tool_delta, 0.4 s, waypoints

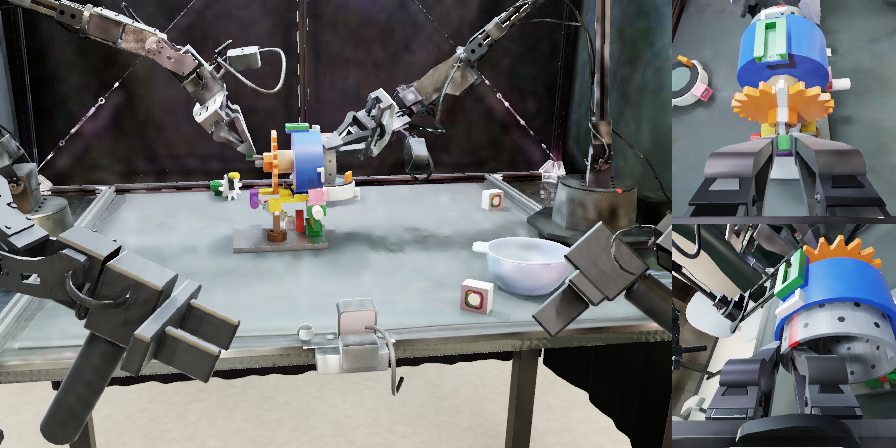R -6 198 1067, -77 32 -56, -18 72 67, 4. L -145 205 1072, 61 76 21, 14 16 -98, 8. Camera 369, 0 30 95, 100 0 0

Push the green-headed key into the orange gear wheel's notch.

R500500500500500500496 L501499503500501500492
